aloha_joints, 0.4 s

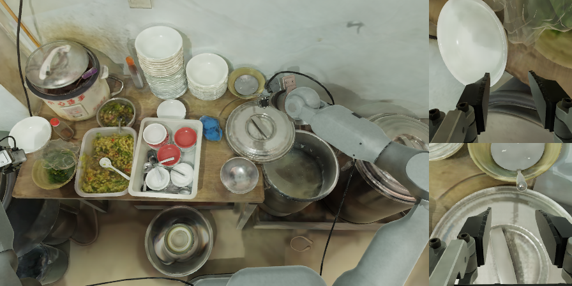R joints -128 -57 87 80 135 -33 25, 712 -119 172, 56 18 -81, 28 -96 -1, 42. L joints 0 -11 18 -51 10 -11 65, 510 792 151, 51 20 -84, -78 -31 -55, 34. Camera 103 88 1095, 42 -1 -91, -3 -100 0
[0.001, -0.193, 0.307, -0.886, 0.168, -0.194, 1.139, 0.34, -2.234, -0.993, 1.524, 1.401, 2.353, -0.580, 0.442, 0.42]

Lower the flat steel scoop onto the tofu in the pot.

[0.001, -0.193, 0.307, -0.886, 0.168, -0.194, 1.139, 0.34, -2.192, -1.090, 1.446, 1.302, 2.499, -0.590, 0.478, 0.40]
